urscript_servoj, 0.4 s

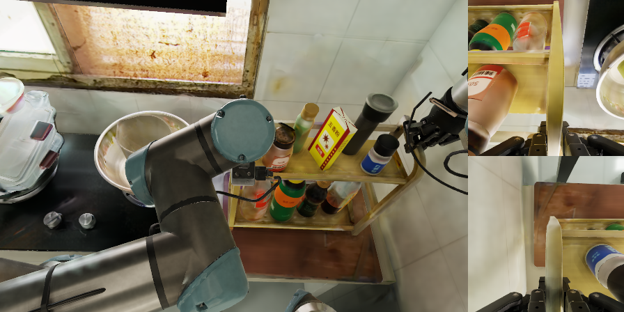R joints 57 -106 95 -86 -87 -33, 413 -400 412, 14 -3 -99, 0 100 -3, 19. L joints 21 -106 105 -109 -57 -64, 422 -11 410, 61 -6 -79, 0 100 -7, 17. Camera 12 36 919, 57 -5 -82, 2 -100 7
servoj([0.9950, -1.8566, 1.6526, -1.5025, -1.5269, -0.5678]) # right
rq_move(199) # right
servoj([0.3683, -1.8424, 1.8351, -1.9061, -0.9897, -1.1157]) # left
rq_move(205) # left

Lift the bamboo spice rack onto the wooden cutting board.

servoj([0.9683, -1.8802, 1.6857, -1.5113, -1.5231, -0.5945]) # right
rq_move(254) # right
servoj([0.3402, -1.8446, 1.8539, -1.8970, -0.9787, -1.1483]) # left
rq_move(254) # left
